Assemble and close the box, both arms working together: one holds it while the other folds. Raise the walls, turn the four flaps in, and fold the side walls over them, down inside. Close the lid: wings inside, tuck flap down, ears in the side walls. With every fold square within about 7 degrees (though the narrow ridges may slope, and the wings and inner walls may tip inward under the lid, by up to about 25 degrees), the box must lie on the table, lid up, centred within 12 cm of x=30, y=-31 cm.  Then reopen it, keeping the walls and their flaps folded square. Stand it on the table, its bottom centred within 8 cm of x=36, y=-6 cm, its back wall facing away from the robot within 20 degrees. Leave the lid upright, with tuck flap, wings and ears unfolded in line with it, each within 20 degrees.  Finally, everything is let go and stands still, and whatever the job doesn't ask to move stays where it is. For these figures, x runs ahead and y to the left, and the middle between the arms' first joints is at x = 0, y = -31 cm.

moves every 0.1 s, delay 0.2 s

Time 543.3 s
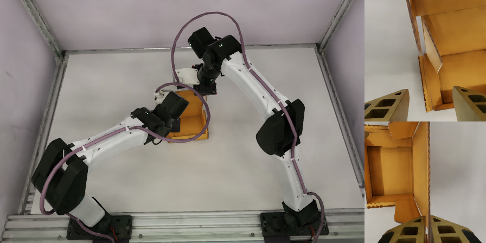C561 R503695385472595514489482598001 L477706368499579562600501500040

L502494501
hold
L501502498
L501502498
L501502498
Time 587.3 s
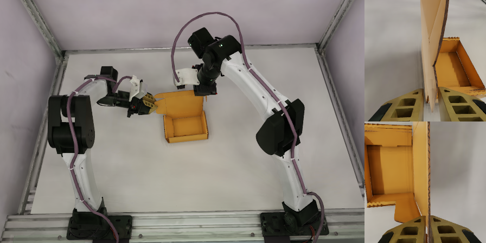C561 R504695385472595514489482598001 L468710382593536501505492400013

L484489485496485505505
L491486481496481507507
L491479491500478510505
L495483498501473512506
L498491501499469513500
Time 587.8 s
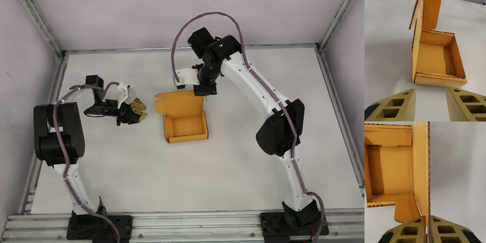C561 R504695385472595514489482598001 L460709374592538511519482404028

L501496502498466513505
L503494506499464513500
L502491508500462513506
L499489509500460512500
L501490511500458512500
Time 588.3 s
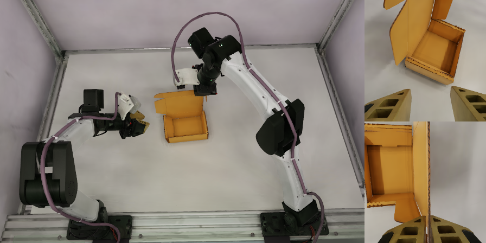C561 R504695385472595514489482598001 L461710365578553533551477417036

L504492511500456512500
L505494511500454512500
L502493512501451512500
L499491512502449512500
L497489511503448512500
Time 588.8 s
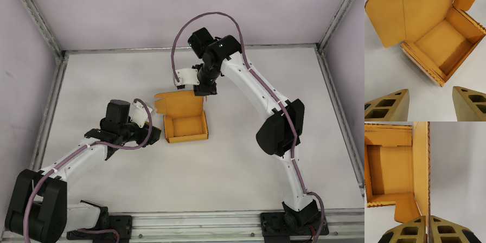C561 R504695385472595514489482598001 L469713360552570549580481443039

L499488515504452510500
L500491519505456509500
L500495517506459509500
L503496515506462508500
L502496516509471505500
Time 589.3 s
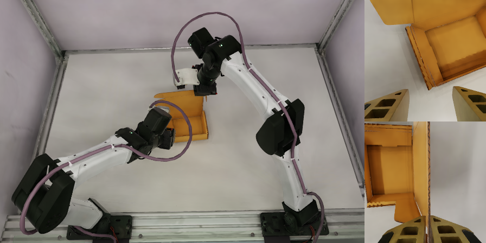C561 R504695385472595514489482598001 L475717358516581557598492483039

L498497518510480503500
L495499519511486502500
L500499521511490501500
L501494520512492501500
L503487521513493499500
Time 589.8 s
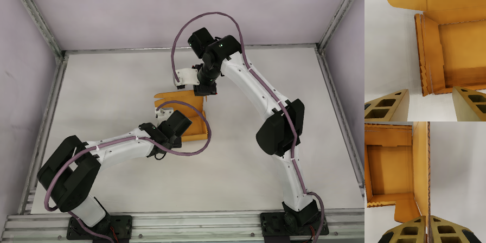C561 R504695385472595514489482598001 L477723359497584554600500505039

L503482520514494499500
L502482519513494499500
L502482519513495499500
L502483519513495499500
L502484517512495499500
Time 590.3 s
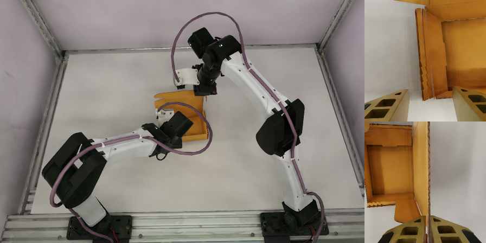C561 R504695385472595514489482598001 L477725359496584554600501507039

L501486513510496500500
L500489509507497501500
L500493505504498501500
L500497502
hold
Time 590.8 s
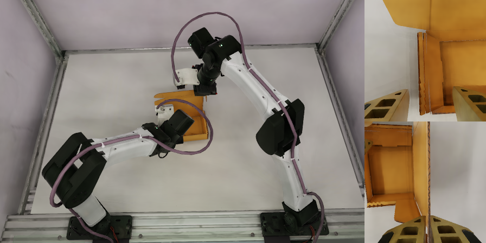C561 R504695385472595514489482598001 L477721364494578562599499511039

L500501498
L500502498
L500502498
L499502498
L499502498
L499502498
L499502498
L499502498
L499502498
L498506502
L497510505
L496516509
L498517511
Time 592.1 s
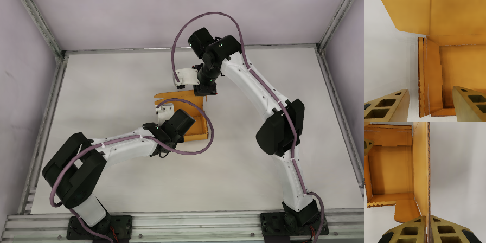C561 R504695385472595514489482598001 L477721364493577563599499512039

L497516511
L497512508
L498511506
L498512505
L497513504
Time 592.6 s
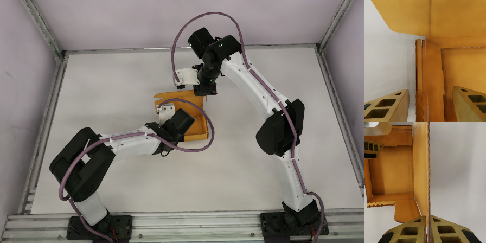C561 R504695385472595514489482598001 L477725367492577564599499513039

L496513504
L495513504
L496513503
L496512502499502500495
L496511501499502500495
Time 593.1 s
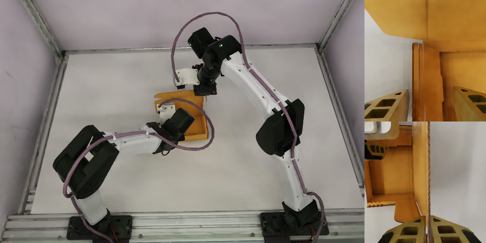C561 R504695385472595514489482598001 L478727369493576564599499513039

L496510501498502500495
L495509501498502500495
L495508500498502500495
L496507500499502500495
L496507499498501500495
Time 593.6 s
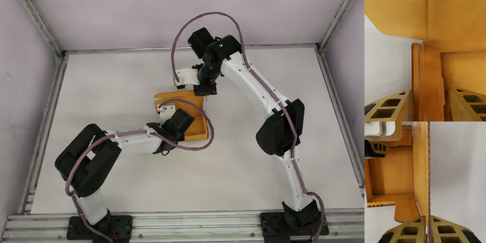C561 R504695385472595514489482598001 L478728370493576564599499512032

L496507499498501500495
L497506499498501500495
L498505499
L499503499
hold
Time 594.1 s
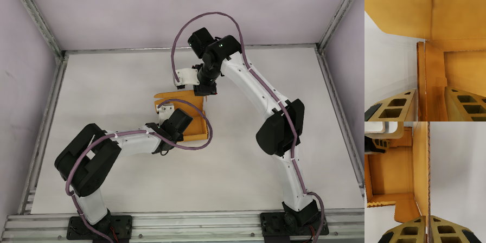C561 R504695385472595514489482598001 L477729370493577563599499511023

hold
hold
L500499500501500500495
L499499500501500500495
L499499500500500500495
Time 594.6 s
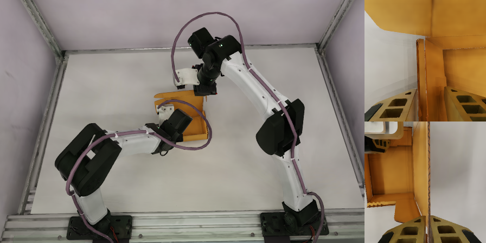C561 R504695385472595514489482598001 L477730369494578563599499511022

L500499501500500500495
L500498501501500500495
L500498501501500500495
L500498501501500500495
L500498501500500500495
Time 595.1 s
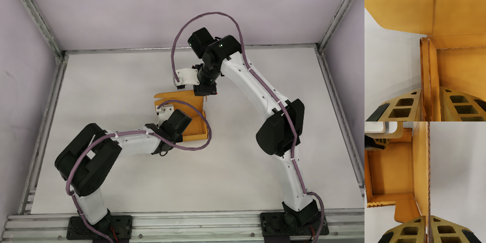C561 R504695385472595514489482598001 L476730369494578563599499511013

hold
hold
hold
hold
hold
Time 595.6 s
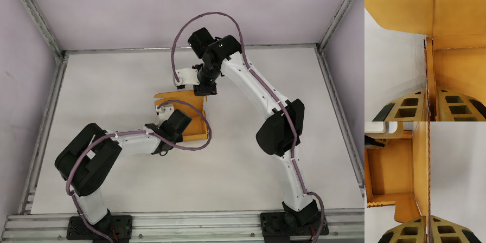C561 R504695385472595514489482598001 L476730369494577563599499510007

hold
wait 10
R500500499498500500500
R501500497497500500500
R500499496495500500500
R500500496494500500500
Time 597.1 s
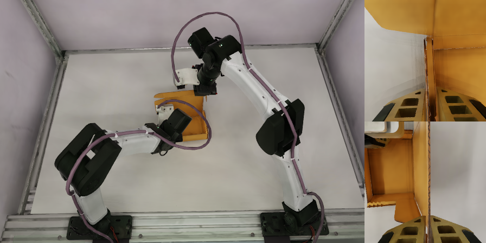C561 R504695385473595514489483598001 L476730370494578563599499511007

R500501495493500500500
R500501493492500501500
R500501493493500501500
R501501494494500501500
R501501495495500501514
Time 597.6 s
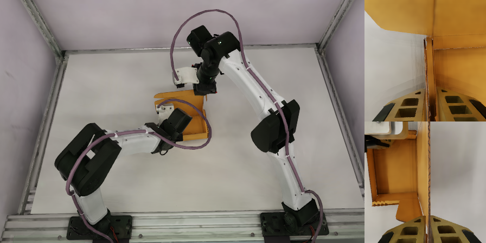C561 R504694384474596510489487598001 L477730370494578563599499511007

R500501496496500502514
R500502498497500502510
R501504498
R502504499
R502504499
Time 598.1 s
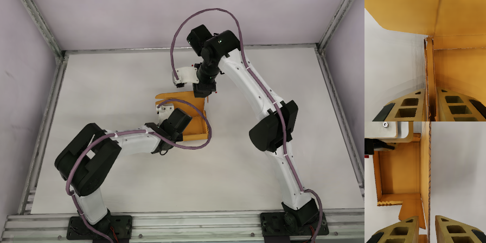C561 R503693383473596508489489599014 L477730370494578563599499510007

R501502499
R500502499
hold
hold
hold
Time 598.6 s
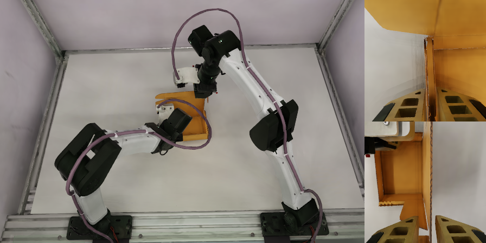C561 R504694383472596506489491599014 L477730370494578563599499510007

R502494501500500499506
R503488501500500499506
R506481501501500500510
R513481493500501500507
R513486491
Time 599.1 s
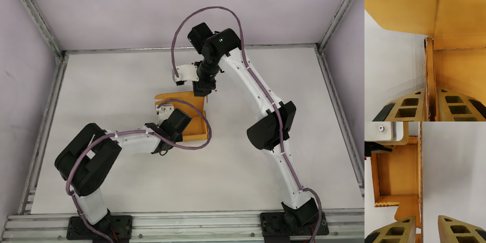C561 R503692385470595508489488599021 L476730370494578563599500510007

R510486490
R507486489
R506486489
R506486489
R506486489
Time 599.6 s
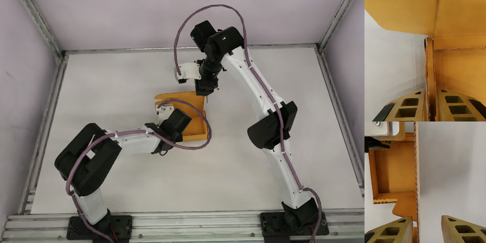C561 R505692385471595508491488599026 L476730370494578563599500510007

R506486489
R506487490
R506489490
R505494491
R505499491497500498500
R505503492496500497500
R505503492496500497500
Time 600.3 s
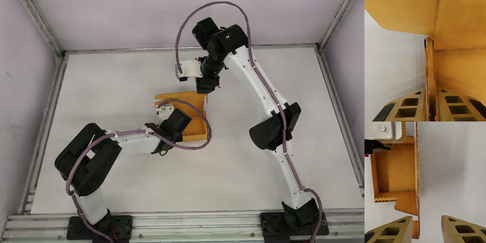C561 R505687385469594511491485598026 L476730370494578563599500510007

R505504492496500497500
R505504492496500497500
R505504492496500497500
R505504492496500497500
R505504492496500497500
R505505491496500497500
R505505491496500497500
R505505492496500497500
R504503494497500498500
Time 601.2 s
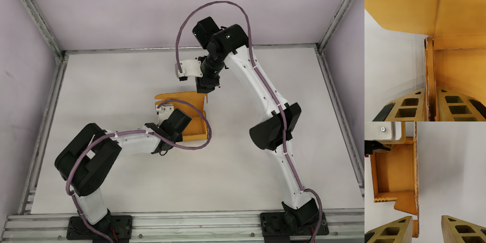C561 R505687385469594511491485598026 L476730370494578563599500510007

R504502494497500498500
R504502494497500498500
R508498490497509499500
R512493486498518501500
R512490486500524503506
R502481504510526508506
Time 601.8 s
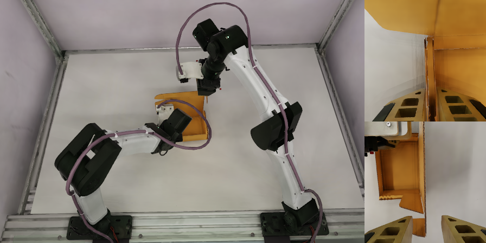C561 R506688383470595509491488599026 L476730370494578563599500510007

R491483520517527511506
R484489529519527511500
R480493532519531511500
R478492534521535512500
R479491533521538513505
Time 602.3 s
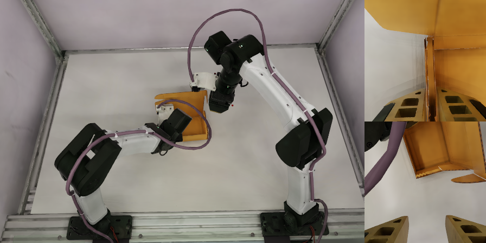C561 R518686367479598502518502598033 L476730370494578563599500510007

R479488534522540514505
R479486535523541515505
R479486535523542515500
R478488536523542515500
R477488538523541515500
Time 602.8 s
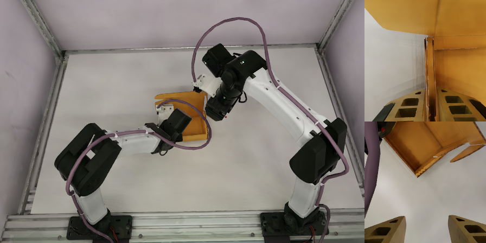C561 R519688362485598516558496581039 L476730370494578563599500510007

R476489539522540515500
R477490538522540515500
R477490537522540515500
R478490535522540515500
R477491536521534515500
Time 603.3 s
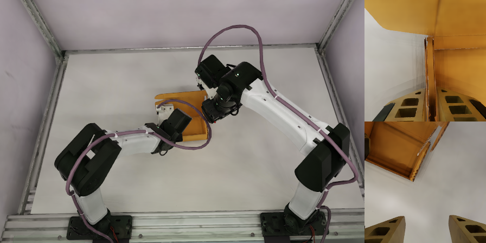C561 R520689360495596527587491548040 L476730370494578563599500510007

R477495537520528514500
R476499538519523513500
R475503538518520512500
R473503537517514511500
R473502537516510510500
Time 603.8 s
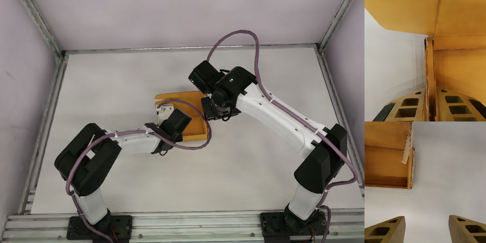C561 R520688361503594534598491517040 L476730370494578563599500510007

R473502536516506509500
R472502536515505509500
R472503536515504509500
R472503535515503509500
R472501534514502509500
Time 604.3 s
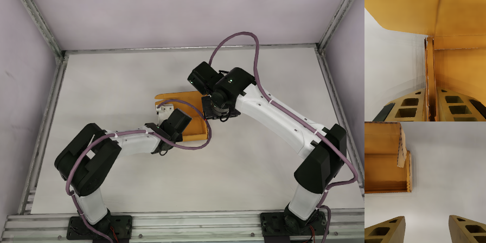C561 R521689361505593536599492509040 L476730370494578563599500510007

R474497530513501509500
R476492527513501510500
R479489523512501510500
R481489519510500510500
R484490516508500509500
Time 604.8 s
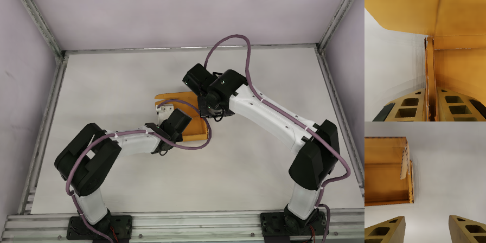C561 R518692366506591541599491506040 L476730370494578563599500510007

R487492512506500507500
R490493509505500505500
R493495506503500504500
R496496504502499503500
R498497502
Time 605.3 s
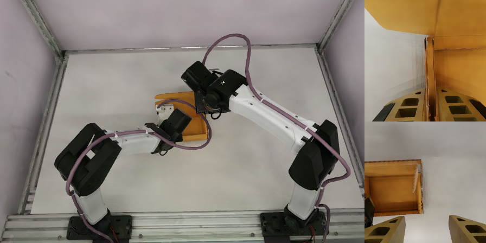C561 R515690369501589546600496506040 L476730370494578563599500510007

R499498500
hold
R501499498
R501499498
R501499498
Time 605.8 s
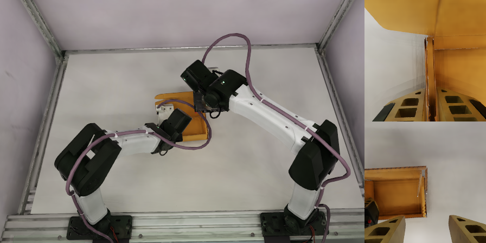C561 R513689370499588548600498506040 L476730370494578563599500510007

R501499498
R501499498
R501499498
R501499498
R501499498
R501510502502500500500
R501521505505500500500
R500527511505501500500
R497522519506501502500
R495513524507501503500
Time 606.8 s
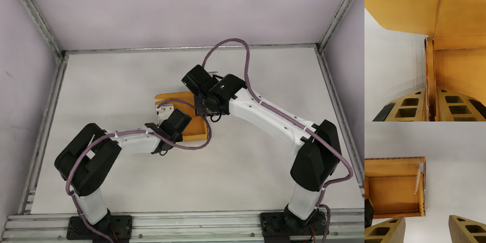C561 R514695369500589546600497507040 L476730370494578563599500510007

R497509521506501502500
R499512518504502500500
R499514516
R500517515
R502518513
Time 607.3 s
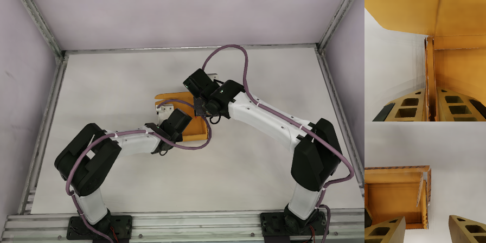C561 R513699373496586551600500508040 L476730370494578563599500510007

R502521512500502497500
R502521512499501497500
R501522513499501497500
R502522513499502497500
R501521511
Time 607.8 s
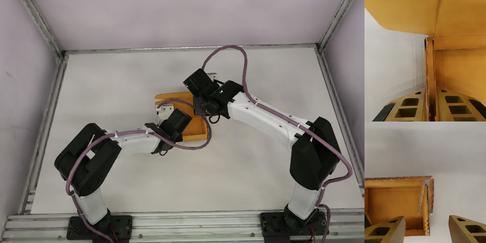C561 R513700375496585552600500508040 L476730370494578563599500510007

R501518509
R502516508
R502515507
R502516507
R502514505
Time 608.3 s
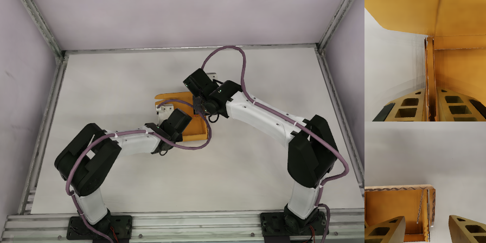C561 R512702376496585552600500507040 L476730370494578563599500510007

R502508503
R501501502
R501498502
R501498501
R502498501
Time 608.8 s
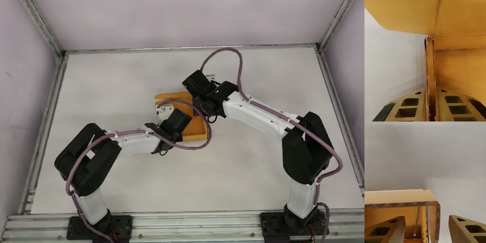C561 R513706378498586550600499506040 L476730370494578563599500510007

R501498501
hold
hold
hold
R500498503501500502500
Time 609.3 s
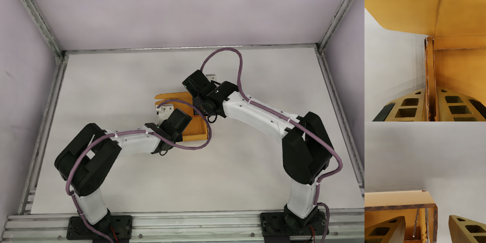C561 R513706378499586551600498506040 L476730370494578563599500510007

R499496507502501503500
R497495508503501504495
R495494508504500504495
R494495505503497503492
R496496503502495502492
R498497501501493502492
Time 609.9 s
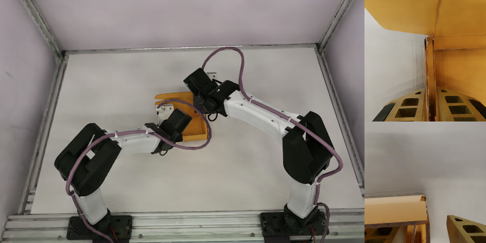C561 R513706380498585553600500505036 L476730370494578563599500510007

R499498500500490501492
R498496499500487502492
R495492498501483503492
R495489497501480504492
R494485497502477505492
